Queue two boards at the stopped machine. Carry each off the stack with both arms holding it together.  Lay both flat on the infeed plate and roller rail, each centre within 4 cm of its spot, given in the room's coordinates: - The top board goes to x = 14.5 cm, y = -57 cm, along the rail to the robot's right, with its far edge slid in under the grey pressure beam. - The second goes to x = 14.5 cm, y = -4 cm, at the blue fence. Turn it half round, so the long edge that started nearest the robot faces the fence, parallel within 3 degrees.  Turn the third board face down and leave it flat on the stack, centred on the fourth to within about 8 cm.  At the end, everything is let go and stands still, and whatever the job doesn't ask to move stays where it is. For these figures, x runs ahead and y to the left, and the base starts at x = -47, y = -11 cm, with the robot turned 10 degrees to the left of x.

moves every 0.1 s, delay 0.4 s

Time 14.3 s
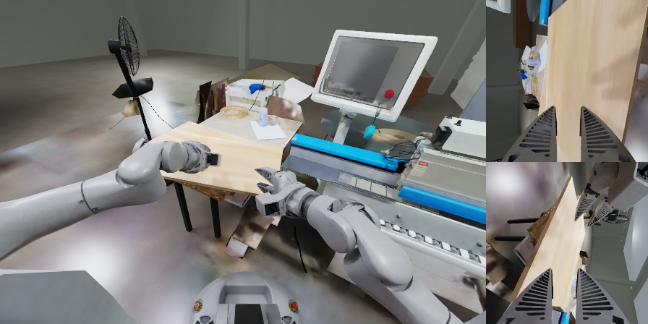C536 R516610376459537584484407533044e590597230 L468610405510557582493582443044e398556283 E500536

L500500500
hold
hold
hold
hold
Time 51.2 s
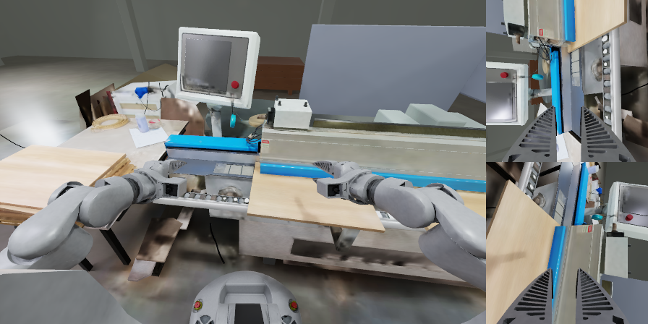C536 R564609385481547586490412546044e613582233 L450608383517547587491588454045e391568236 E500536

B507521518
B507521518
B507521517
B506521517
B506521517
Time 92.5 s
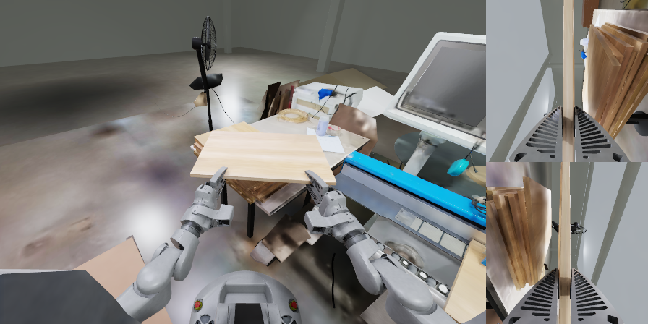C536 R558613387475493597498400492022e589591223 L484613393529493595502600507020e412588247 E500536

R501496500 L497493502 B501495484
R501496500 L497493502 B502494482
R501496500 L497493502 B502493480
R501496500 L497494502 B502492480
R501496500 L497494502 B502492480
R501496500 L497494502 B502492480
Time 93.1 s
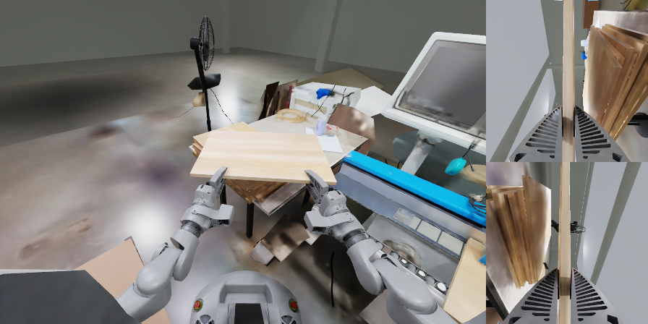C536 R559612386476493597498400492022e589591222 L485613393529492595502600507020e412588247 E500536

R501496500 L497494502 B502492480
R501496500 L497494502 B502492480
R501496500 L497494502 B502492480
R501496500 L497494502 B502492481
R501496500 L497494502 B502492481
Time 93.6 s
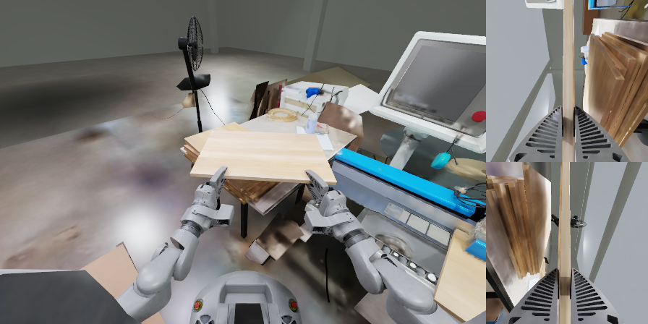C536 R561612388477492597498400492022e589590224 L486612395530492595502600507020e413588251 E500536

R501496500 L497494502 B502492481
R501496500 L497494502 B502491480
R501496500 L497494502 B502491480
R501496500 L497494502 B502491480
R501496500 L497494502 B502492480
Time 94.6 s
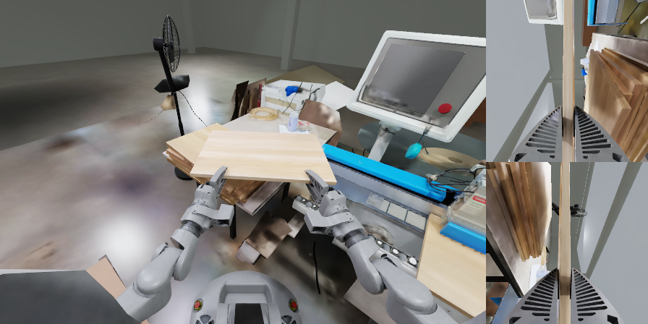C536 R561610389476492597498400492022e590589224 L487611395530492595502600507020e414586250 E500536

R501496500 L497494502 B503492480
R501496500 L497494502 B502492480
R501496500 L497494502 B502491481
R501496500 L497494502 B502491481
R501496500 L497494502 B502491481
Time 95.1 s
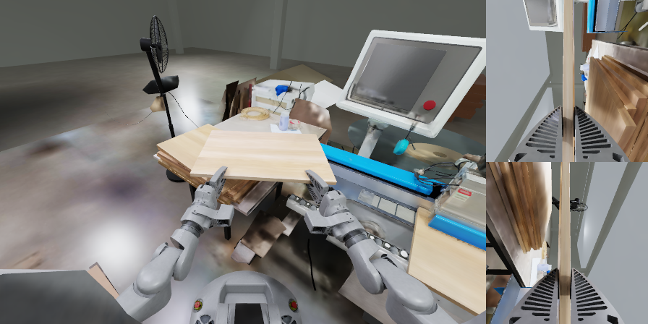C536 R560610389476492597498400492022e590589225 L486611395529492595502600507020e414586249 E500536

R501496500 L497494502 B502492480
R501496500 L497494502 B503492480
R501496500 L497494502 B503492480
R501496500 L497494502 B503492480
R501496500 L497494502 B503492480
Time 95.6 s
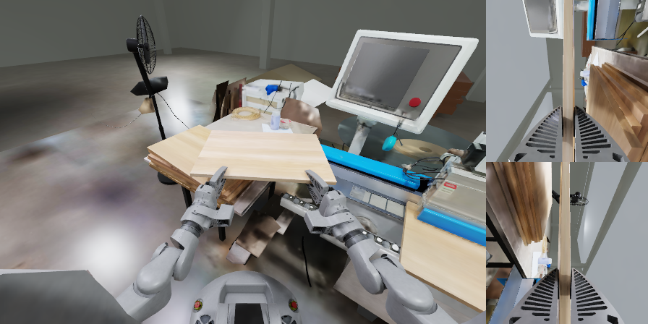C536 R558614388474492596498400492022e591592224 L484614392528492596502600507020e414590246 E500536

R501496500 L497494502 B502492480
R501496500 L497494502 B502492480
R501496500 L497494502 B502492480
R501496500 L497494502 B503492481
R501496500 L497494502 B503492481
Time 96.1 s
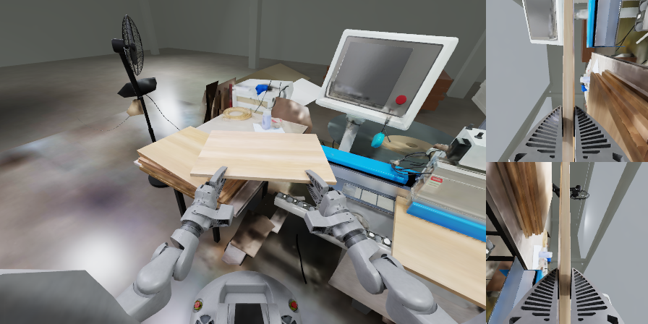C536 R563613387476492597498400492022e593591223 L489614394530492595502600507020e416589248 E500536

R501496500 L497494502 B503492481
R501496500 L497494502 B503492481
R501496500 L497494502 B503492480
R501496500 L497494502 B502491480
R501496500 L497494502 B502491480
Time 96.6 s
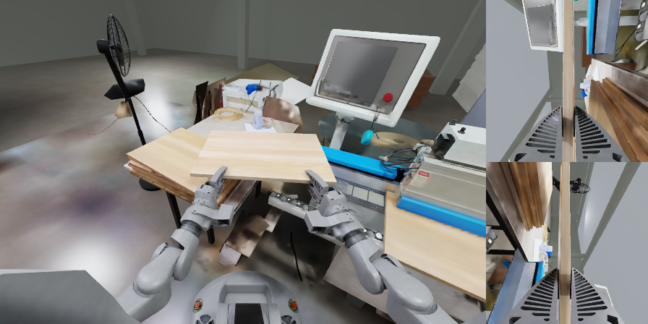C536 R563613387476492597498400492022e593591223 L488614393529492595502600507020e416589248 E500536

R501496500 L497494502 B502491480
R501496500 L497494502 B503492480
R501496500 L497494502 B503492481
R501496500 L497494502 B503492481
R501496500 L497494502 B503492480
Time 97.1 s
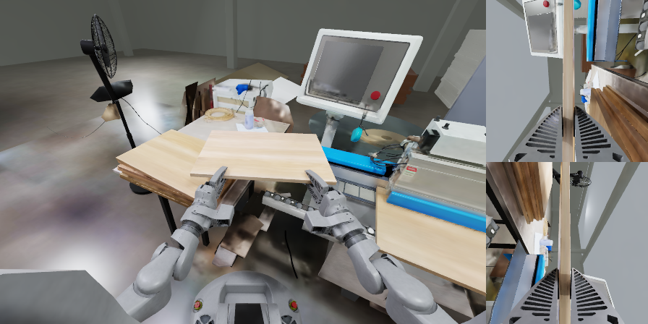C536 R560615387476492597498400492022e589593223 L485615394530492595502600507020e412591249 E500536

R501496500 L497494502 B503492480
R501496500 L497494502 B503492480
R501496500 L497494502 B503492480
R501496500 L497494502 B503492480
R501496500 L497494502 B503492481
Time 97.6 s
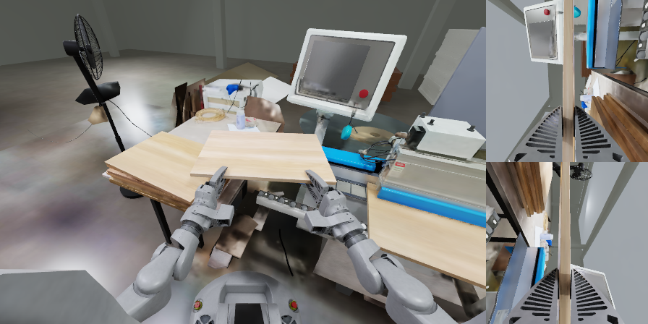C536 R560615387476492597498400492022e589593223 L485615394530492595502600507020e412591249 E500536

R501496500 L497494502 B503492481
R501496500 L497494502 B503492481
R501496500 L497494502 B503492480
R501496500 L497494502 B503492480
R501496500 L497494502 B503492480
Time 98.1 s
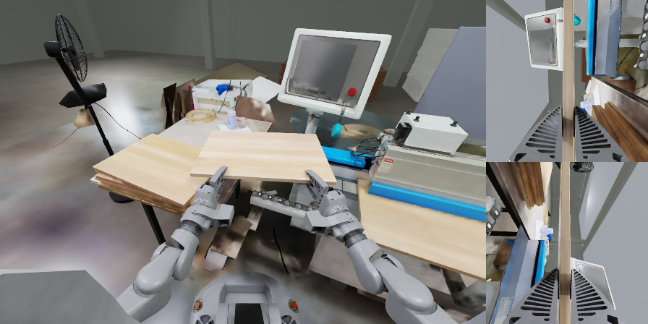C536 R561612386476492597498400492022e590591222 L487613393530492595502600507020e413588248 E500536

R501496500 L497494502 B503492480
R501497500 L497494502 B503492480
R501497500 L497494502 B503492481
R501497500 L497495502 B503492481
R501497500 L497495502 B503492481
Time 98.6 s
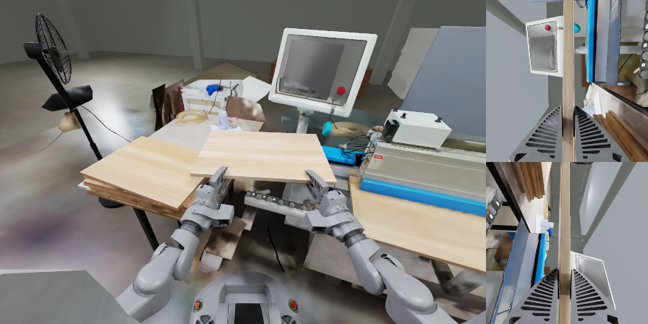C537 R560614387476492597498400492022e590592223 L486614393530492595502600508020e413589248 E500536

R501497500 L497495502 B503492480
R501497500 L497495502 B503492480
R501497500 L497495502 B503492480
R501497500 L497495502 B503492480
R501497500 L497495502 B503492480
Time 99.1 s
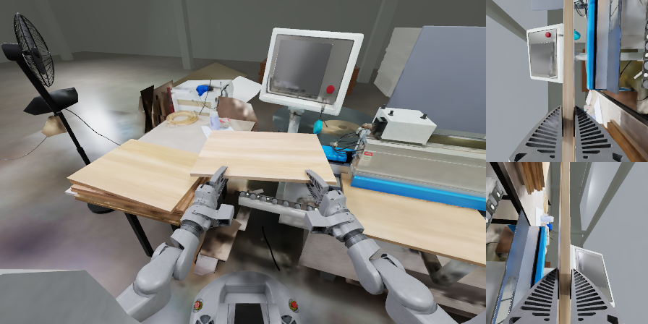C537 R561613387476492597498400491022e590592223 L486614394530492595502600508020e413589248 E500536

R501497500 L497495502 B503492481
R501497500 L497495502 B503492480
R501497500 L497495502 B503492481
R501497500 L497495502 B504492480
R501497500 L497495502 B504492480
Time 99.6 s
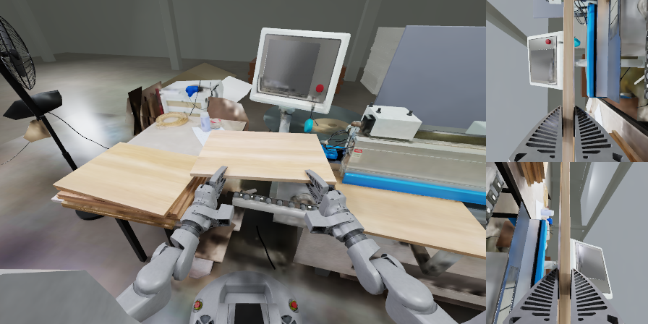C536 R558613383477492597498400491022e585592218 L484614390531492595502600508020e409589246 E500536

R501497500 L497495502 B504493480
R501497500 L497495502 B503494486
R501497500 L497495502 B502496492
R501497500 L497495502
R501497500 L497495502
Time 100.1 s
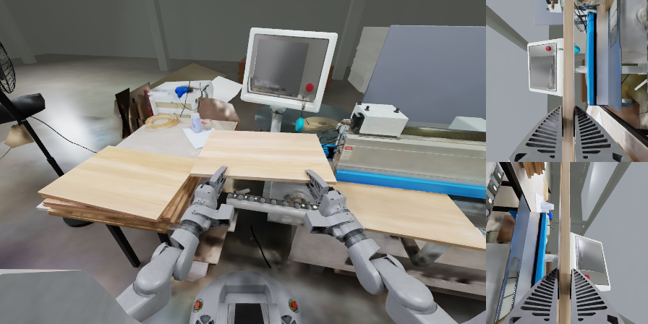C536 R558612387476492597498400491022e588590223 L484613394530492595502600508020e411588248 E500536

R501497500 L497495502
R501497500 L497495502
R500503486502503501490 L498500495502502500490
R500509472502506501490 L499505489503505501490
R500514467501507501490 L499511486502506501490
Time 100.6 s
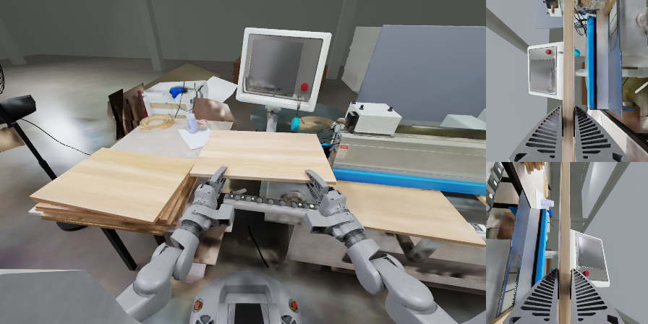C537 R560616388475492597498400491022e591595223 L486617394529492595502600508020e414592248 E500536

R500525477500505501490 L498523490500504501490
R500533487500503500490 L498530496
R501532493 L498530499500501500490
R501528499 L498527503
R501531503 L498530505
R502530504 L498528505
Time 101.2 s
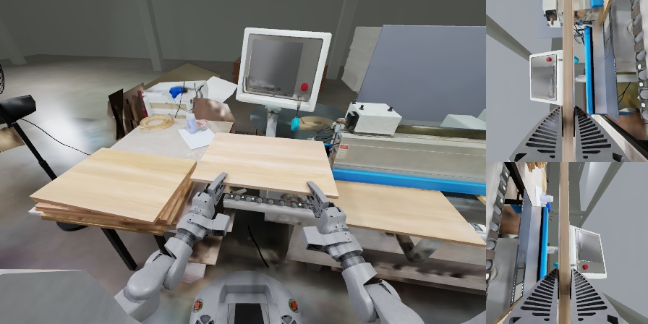C537 R560626377483491598499400490021e584595217 L487626389537491593501600509020e413591249 E500536

R502528505500501500490 L498527506
R502531505 L498529506
R501530505 L498528506
R502524506 L498522507
R502519507 L498517507500499499490
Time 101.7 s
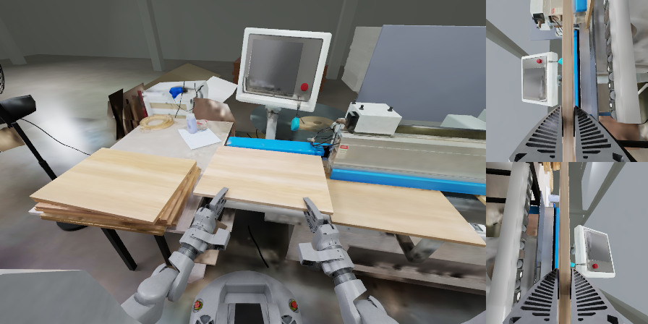C537 R560642376484491598499400490021e579598223 L487642389537490592501600510020e419594256 E500536

R502515506 L498512507
R502511506 L498510507
R502509506 L499508507
R502508506500500500490 L498506506
R502503505 L498501505
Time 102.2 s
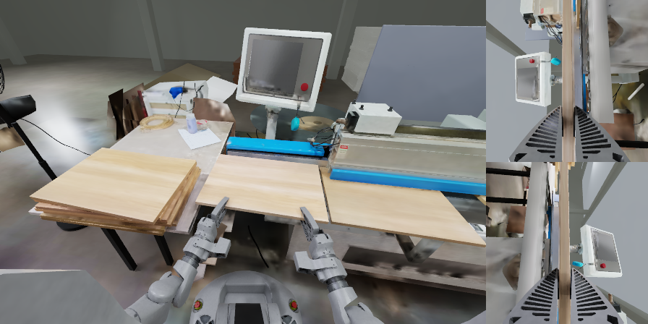C537 R560655378484491598499400491021e575601232 L487655391537491592501600509020e427596265 E500536

R502502504 L498500505500499500490
R502503504 L498500505
R501504504 L498502504
R502503504500501500490 L498502504
R502502504 L498501505
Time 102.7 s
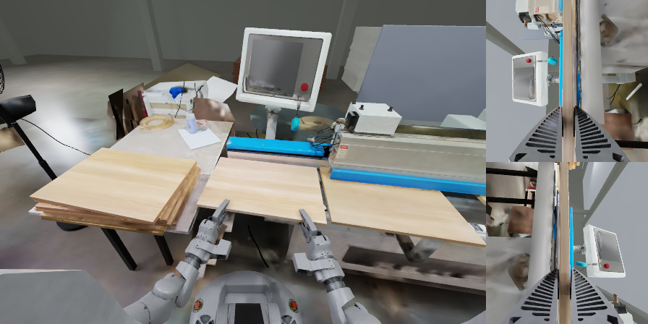C537 R561659379484491598499400491021e573602237 L487659392537492592501600509020e432596271 E500536

R502503504 L498502505
R502503503 L498502504
R502502502 L498500503e501501499
L498500502e498501495
L497501500
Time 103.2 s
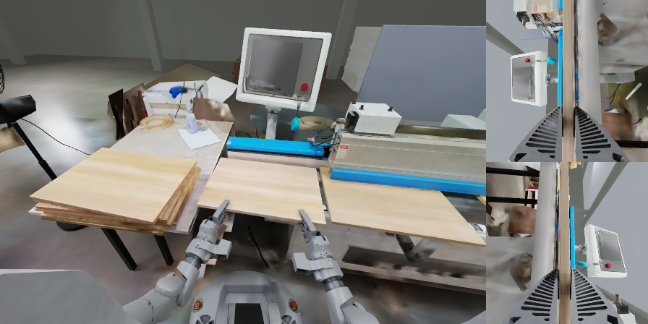C537 R561661380484491598499400491021e571602240 L487661393537491592501600509020e434595273 E500536

L497500500
L497500500
L497500500
L497500500
L497500500
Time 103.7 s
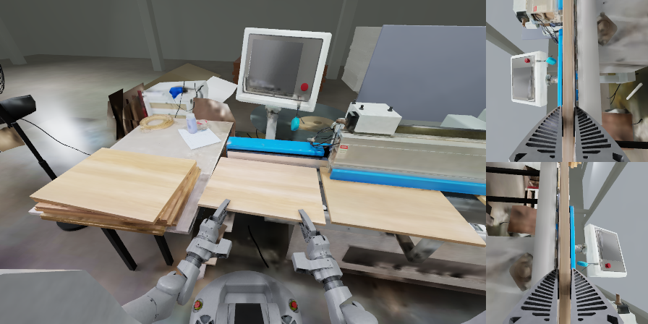C537 R561661381484491598499400491021e571602241 L487661394537491592501600509020e435595274 E500536

R502501501 L498501501
R502501503499500500490 L498501502499499499490
R500500500 L500500500500500500490
R500500500 L500500500
hold
hold
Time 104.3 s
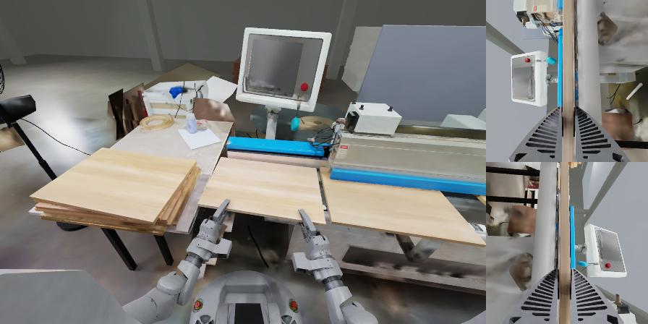C537 R561661381484491598499400491021e571602241 L488661394537491592501600509020e435595274 E500536

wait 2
R501503499500500500525 L500502500500500500527
R501505499500500500525 L500503500500500500527
R501504500500500500523 L500503500499500500524
R498504500500500500505 L503504499498500499505
R496503500 L502506498
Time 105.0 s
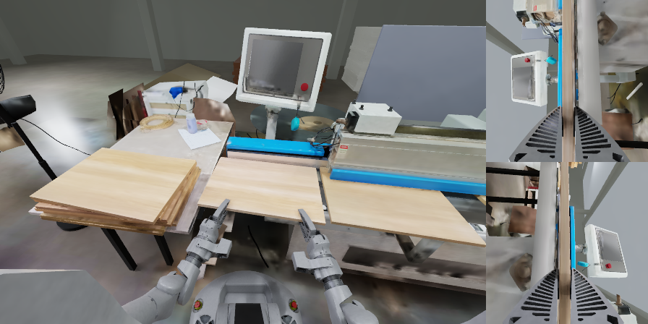C537 R561661381484492598499400491022e571602241 L487661394537491592501600510022e436595275 E500536

R496504500 L500507498
R496503500 L500506498
R496504499 L501504499
R500503484496499500500 L496503485496500501500
R503502470493500499500 L490501472494500503500
